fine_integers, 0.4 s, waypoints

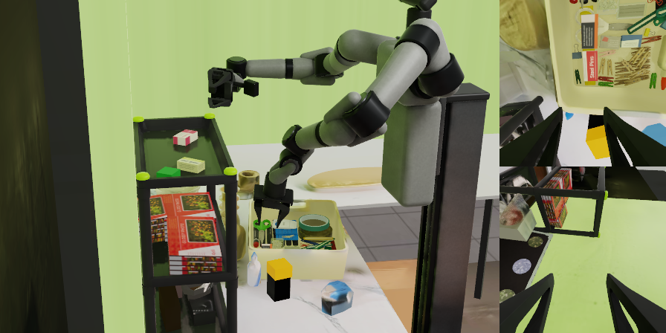R 470 -259 430, 43 90 -11, 0 12 99, 58. L 365 9 155, 11 -15 -98, -97 21 -14, 44. Camera 753 1793 1003, -17 -92 -35, -98 19 0
47025,-25921,42984,4188,20833,18395,5809,36546,889,15452,19423,-24375,2924,4449

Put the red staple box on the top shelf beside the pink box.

47025,-25919,42983,4189,20834,18392,5884,35175,-1343,7601,20143,-23703,3397,4602
